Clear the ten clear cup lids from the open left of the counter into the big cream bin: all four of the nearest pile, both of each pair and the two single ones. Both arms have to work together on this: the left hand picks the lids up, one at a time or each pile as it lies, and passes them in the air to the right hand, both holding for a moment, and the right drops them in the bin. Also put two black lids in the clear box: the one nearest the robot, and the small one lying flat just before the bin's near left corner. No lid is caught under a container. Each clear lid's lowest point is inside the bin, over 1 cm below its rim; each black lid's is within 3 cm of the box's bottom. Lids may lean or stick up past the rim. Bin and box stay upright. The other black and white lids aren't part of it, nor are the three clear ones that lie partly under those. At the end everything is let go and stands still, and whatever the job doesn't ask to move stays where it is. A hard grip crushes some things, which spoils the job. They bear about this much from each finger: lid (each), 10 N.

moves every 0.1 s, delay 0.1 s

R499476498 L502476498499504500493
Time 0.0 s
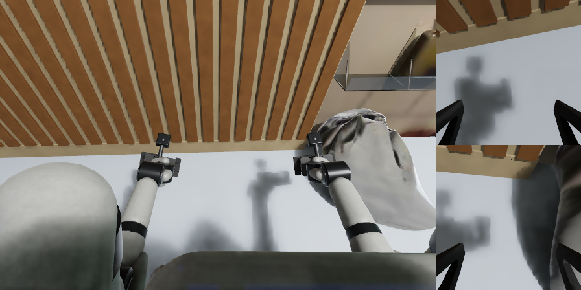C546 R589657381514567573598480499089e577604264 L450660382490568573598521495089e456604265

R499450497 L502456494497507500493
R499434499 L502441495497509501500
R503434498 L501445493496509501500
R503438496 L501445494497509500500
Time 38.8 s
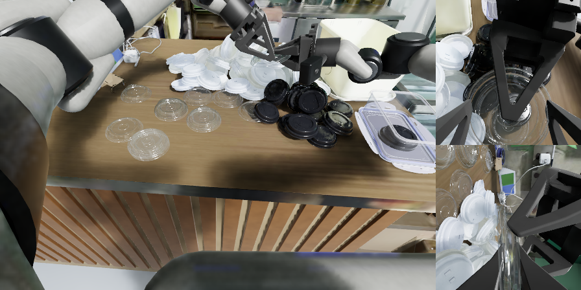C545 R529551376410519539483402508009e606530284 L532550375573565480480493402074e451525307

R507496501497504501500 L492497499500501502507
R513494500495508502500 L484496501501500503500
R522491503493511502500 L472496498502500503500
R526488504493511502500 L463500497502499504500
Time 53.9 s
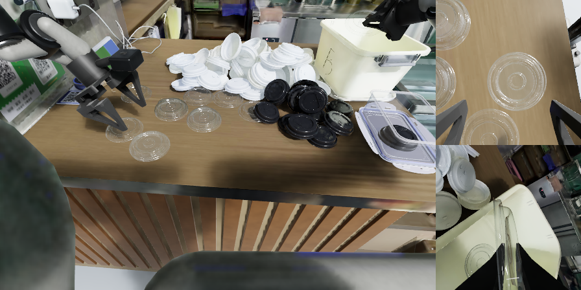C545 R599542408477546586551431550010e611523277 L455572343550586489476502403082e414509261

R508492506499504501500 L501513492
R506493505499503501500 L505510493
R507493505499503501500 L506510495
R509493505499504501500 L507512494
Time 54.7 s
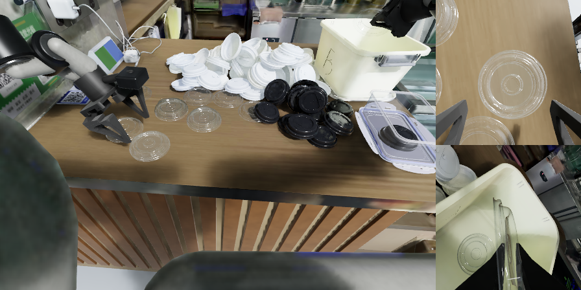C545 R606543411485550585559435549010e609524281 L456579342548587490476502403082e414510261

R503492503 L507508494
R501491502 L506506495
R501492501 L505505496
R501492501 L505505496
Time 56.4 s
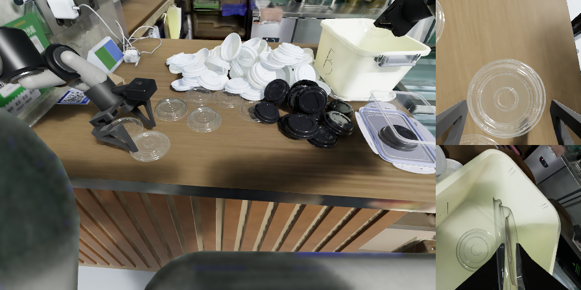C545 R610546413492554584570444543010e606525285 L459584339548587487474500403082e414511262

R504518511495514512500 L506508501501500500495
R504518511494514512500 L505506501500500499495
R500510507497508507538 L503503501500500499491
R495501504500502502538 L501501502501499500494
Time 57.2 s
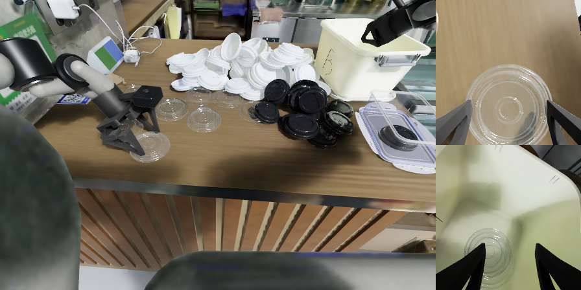C545 R612554418499560580586460531048e599528293 L461587339548587487474500403072e414513263

R498499500
R497490499 L500494500
R494481497 L500488500
R487473494504493497500 L506477502499500498500
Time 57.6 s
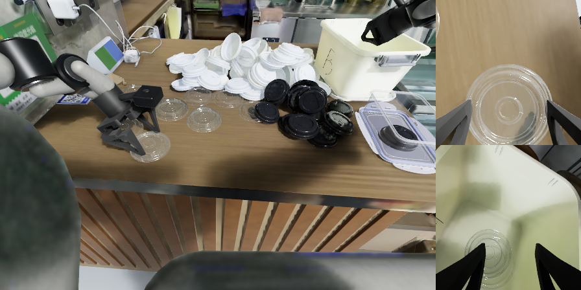C545 R611552417499560580586460531048e600527292 L461587339548587488475500403072e414512263

R482470491509486495500 L509468505499500497500
R482478487510484493500 L516466509499501497500
R483489483509485493500 L521468512499501497500
R479499482509485493500 L527473513499501496500
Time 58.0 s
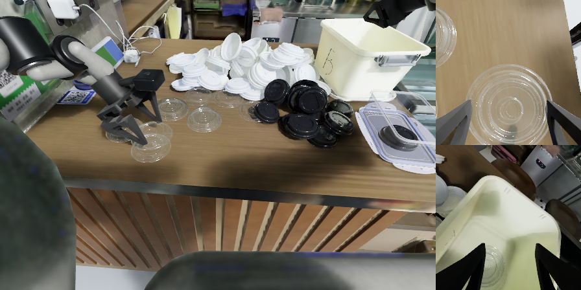C545 R603539414488549586577449539048e605524285 L465578340551585486476498403072e414511263

R478499481509485493500 L527476514499501496500
R478500480509485493500 L526477515499500496500
R477500480510485493500 L527478515499500496500
R477504480510485493500 L528479515499501496500
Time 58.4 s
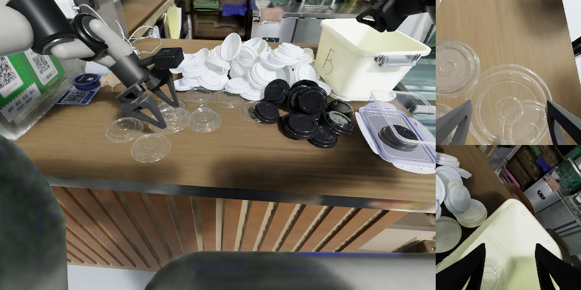C545 R593536407473538588561436546048e612525276 L476572345555582485477497403072e416512269

R477507480509484493500e510505484 L528480515499501496500
R478508479509484492500e509506486 L529481515499500496500
R477507479509485493500 L529481515499500496500
R476506479510485493500 L530481516499501496500
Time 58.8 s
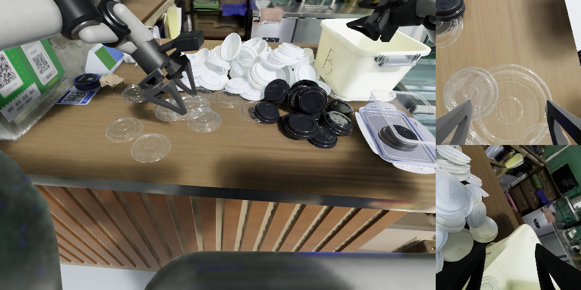C545 R583537399457529585544424548048e615526270 L486567351558579484478496403072e420514277

R476505480510484493500 L530481516499501496500
R476508480510484493500 L530482515499501496500
R475508479510485493500 L530482514499501496500e512509521
R474507479510484493500 L530482514499500496500e513509521
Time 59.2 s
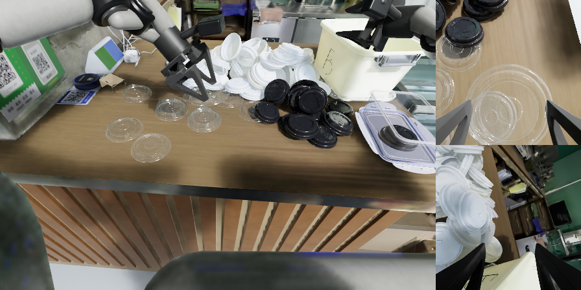C545 R573539392442522578526414544048e617527268 L497562357562577483478496403072e424516285

R474506479510484493500 L530485514499501495500
R475506480511484493500 L528491514497500496500
R475508481510484493500 L529489515497500496500
R474508481510484494500 L531485515498501496500
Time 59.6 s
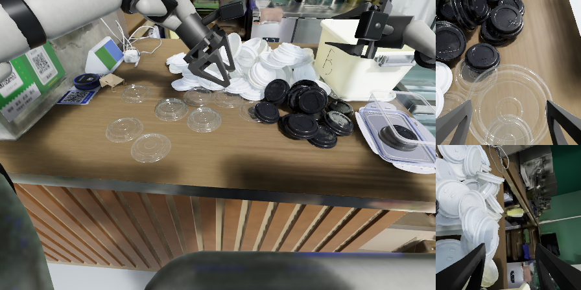C545 R563541384428519566507406534048e617530268 L509558363566573482479495402072e431519293

R475508482510484494500 L531486514499501496500
R475510483510485494500 L531486514499501496500
R474510484510485494500 L530484515499501495500
R472510486510484494500 L530484515499501495500
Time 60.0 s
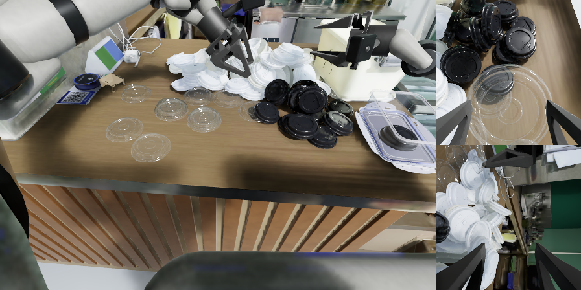C545 R552544376416519552491402520048e616535272 L520555369569570481479494402072e439521300

R472510489510484494500 L530485514498501496500
R472510496506490497500 L525486510498501496500
R474508501502497500500 L519487507499501496500
R478508504 L512490505
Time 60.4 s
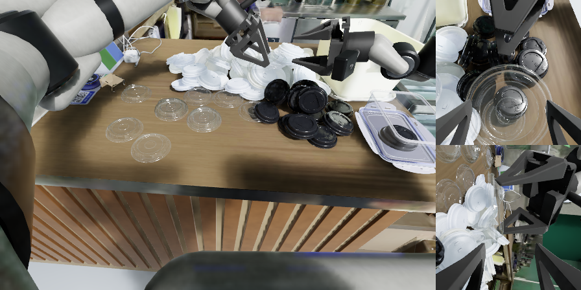C545 R541547373410518539483402507048e613542277 L530553374572566480479493402072e448523305

R485507501 L506492503
R487507501 L503491500
R489507502 L500491500
R488508503 L499492500
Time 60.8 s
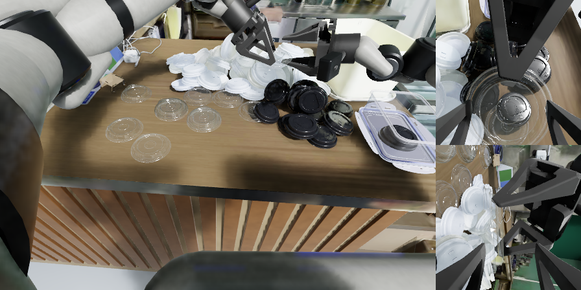C545 R536548375410518540483402507048e611545279 L533552375573566480479493402072e451523307

R489507502e495510505 L500493500
R491506502 L500493500
R493505502 L500494500
R492503503 L500496500
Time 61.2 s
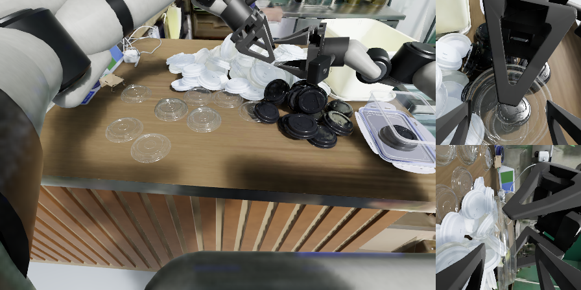C545 R532550376410518539483402507048e609548281 L532551375573565480479493402072e451523307

R492503503
R495503502500500499482 Le501494499
R498503501499500499482 Le501493499
R499503501499500499476
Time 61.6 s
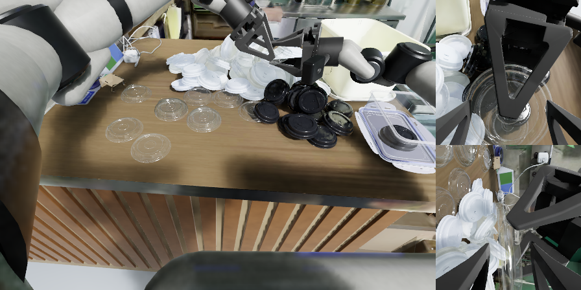C545 R530550376410518539484402507034e608549282 L532550375573565479479493403072e451522306

R499504501499500499487
R500503501499500499487
R500504501
R500504501
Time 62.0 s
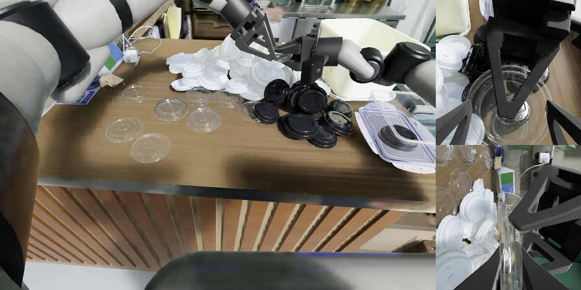C545 R530550376410519539483402507011e608549282 L532550375573565479479493403072e452521306

R500502500
hold
L501498499
L501498499
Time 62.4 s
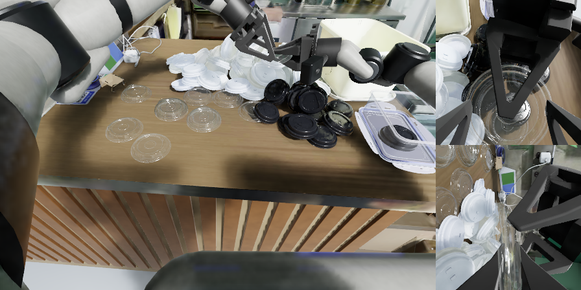C545 R530551377410519539483402508009e608549283 L532550375573565479479493402072e452521306

L501498499
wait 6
L500499500500500500511
R500499500 L500498500500500500511
R508495502498505502500 L492498500500500501507
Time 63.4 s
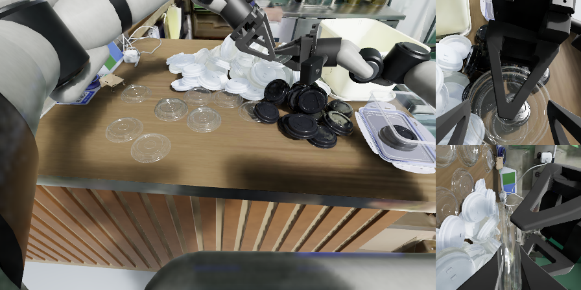C545 R530551377410520539482402508009e608548282 L532550375573565480479493402078e451521306

R515491503495509503500 L484499500501500503500
R522488504494511503500 L471499498501500504500
R525488506494512503500 L465501493501501504500
R526489507494512504500 L462505491501501504500
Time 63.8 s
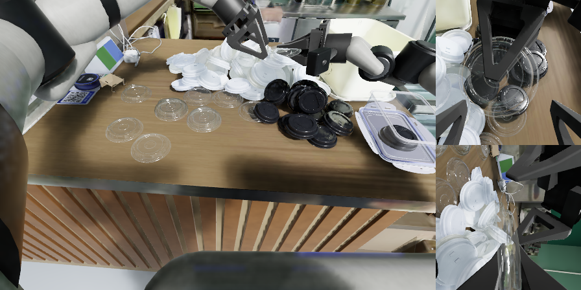C545 R536548379415519548487402517009e612545278 L526548375572567481479495402082e448519304

R526489507494511504500 L462507489500501504500
R526489509494511504500 L463508487500501504500
R525488510494511503500 L463509486500500504500
R524487510494512503500 L464510486500500504500
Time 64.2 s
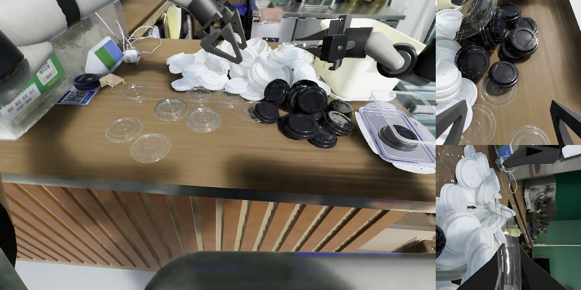C545 R547546382422520559496404528009e615539273 L513549371568571482478497402082e439517298

R524488511494512503500 L463511486500500504500
R523488511495511503500 L464512485500501503500
R524490511494511503500 L465513484499501503500
R525491512494511503500 L465515484499500504500
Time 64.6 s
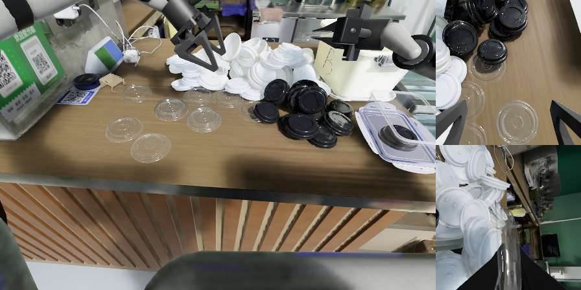C545 R558543387432523570507407537009e617534270 L500551366564575484478499403082e430515291

R525490513494511503500 L465515483499500504500
R525491513494511503500 L466514483500501503500
R527492514494512503500 L465516483499501503500
R527492514494512503500 L466517482499500504500
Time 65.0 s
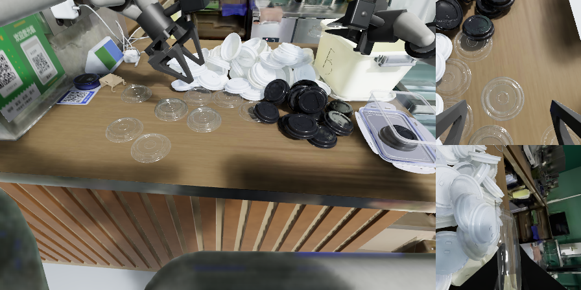C545 R567541392442527577517412544009e617531269 L487555361561578485477500403082e424513283

R526492514494512503500 L467517481499500504500
R526492514495512504500 L468516482500500504500
R526492514495511504500 L466518483500500504500
R526493515494511504500 L467519482500500504500
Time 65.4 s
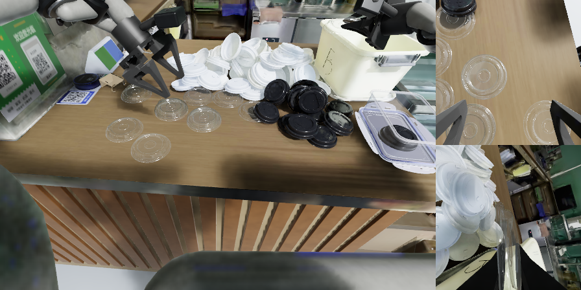C545 R579541397454533583528417548009e617529269 L476560354558580485476499403082e419511275

R524493515494511504500 L468520482500500504500
R523491514495511504500 L469521482500500504500
R523491514495512503500 L470521482501500504500
R524492515495512503500e495505511 L472524482501500504500
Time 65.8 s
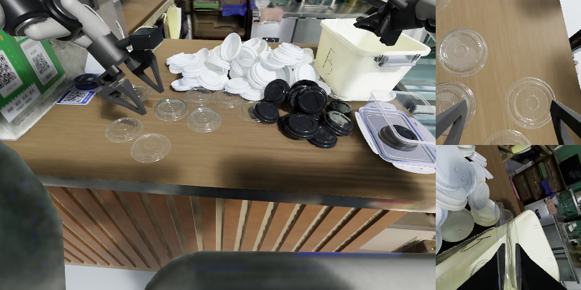C545 R590542402466540585540424551009e615529272 L464566348553583486475500403082e416510267

R522492514495510504500e495506512 L475524483500500504500
R513495509498506503500 L484518488
R513500508497507502500 L492518491500499502500
R514498509497507502500 L497518493
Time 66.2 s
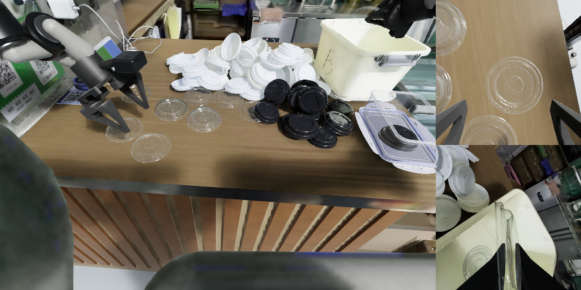C545 R598540406475544586550429550009e614530275 L457573343550586487475500403082e414509262

R516496509497507502500 L497520491499500502500
R507494505499504501500 L496514494
R505494504499503500500 L500511497
R507495505499504500500 L501511498
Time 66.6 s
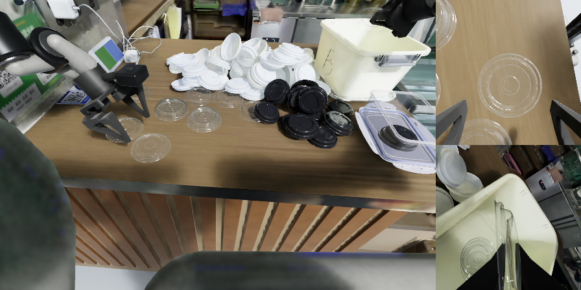C545 R603541409481547586555433549009e612531278 L456577341549586488475501403082e414510261

R508497505499504501500 L503513496
R506498504499503501500 L503512496
R506498504499503501500 L502511497
R507496504499503501500 L502511498
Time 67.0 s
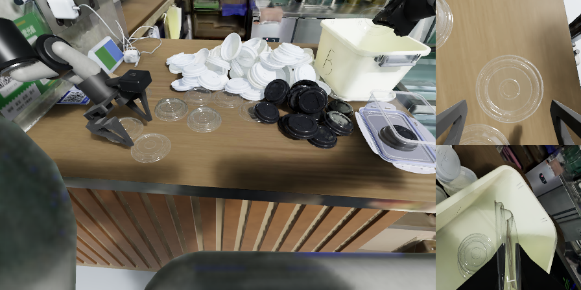C545 R606542410484549585558435548009e611531280 L457580340549586488475501403082e414510261

R506495504499503501500 L503512498
R504495503 L503509498
R501494501 L501506498
R500495500 L500505498
